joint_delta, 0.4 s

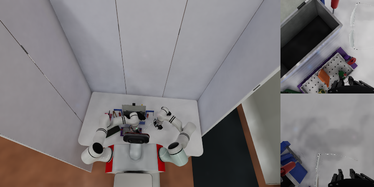R joints 42 92 -120 -87 -124 -90 273, 313 -193 89, 1 2 -100, -71 -70 -2, 23. L joints -68 -114 135 70 122 83 -212, 273 12 74, 0 -1 -100, -71 -71 0, 18. Camera -186 -14 1447, 54 -1 -84, 0 -100 1

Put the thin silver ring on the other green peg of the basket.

R500501500500499500500499 L497483507461503483511493
